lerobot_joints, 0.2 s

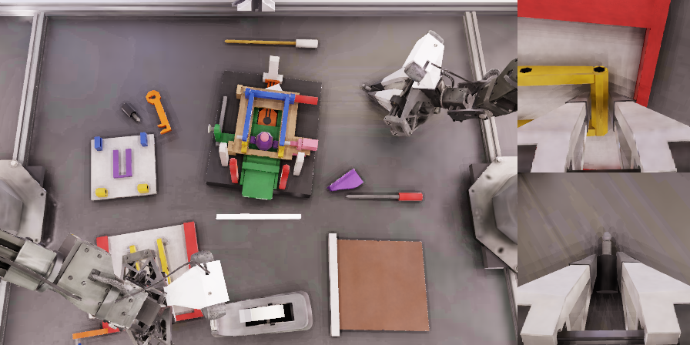R joints -57 9 65 146 36 -169, 236 -230 13, 39 65 -64, 86 -52 0, 13. L joints -26 10 33 2 48 -42, -138 164 19, 3 1 -100, -97 -25 -3, 11. Camera -161 14 798, 30 -2 -96, -1 -100 1
{"right_j1.pos": -56.9, "right_j2.pos": 9.4, "right_j3.pos": 64.7, "right_j4.pos": 146.4, "right_j5.pos": 36.0, "right_j6.pos": -168.8, "right_grip.pos": 22, "left_j1.pos": -25.9, "left_j2.pos": 10.2, "left_j3.pos": 33.2, "left_j4.pos": 2.1, "left_j5.pos": 47.7, "left_j6.pos": -41.6, "left_grip.pos": 19}

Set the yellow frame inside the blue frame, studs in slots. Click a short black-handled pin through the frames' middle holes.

{"right_j1.pos": -57.0, "right_j2.pos": 9.4, "right_j3.pos": 64.7, "right_j4.pos": 146.3, "right_j5.pos": 36.0, "right_j6.pos": -168.8, "right_grip.pos": 1, "left_j1.pos": -25.8, "left_j2.pos": 10.0, "left_j3.pos": 33.5, "left_j4.pos": 2.1, "left_j5.pos": 47.5, "left_j6.pos": -41.5, "left_grip.pos": 0}
